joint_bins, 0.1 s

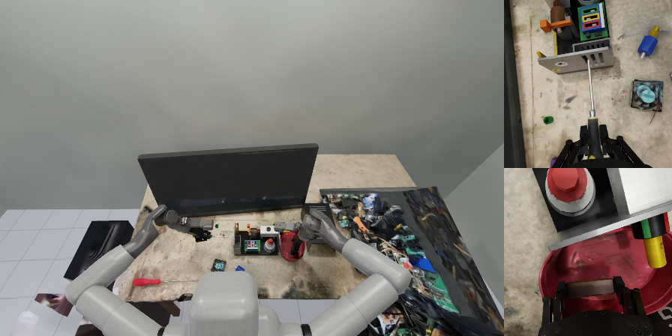R joints 113 59 -128 -99 43 40 53, 415 -265 65, 6 19 -98, 96 -26 1, 61. L joints -90 63 89 -101 -36 27 -63, 436 152 147, 13 -55 -83, -98 4 -17, 15. Camera -82 -40 1149, 70 -2 -72, -2 -100 1

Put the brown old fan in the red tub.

126 130 131 128 126 128 129 255 128 128 128 128 128 128 128 0
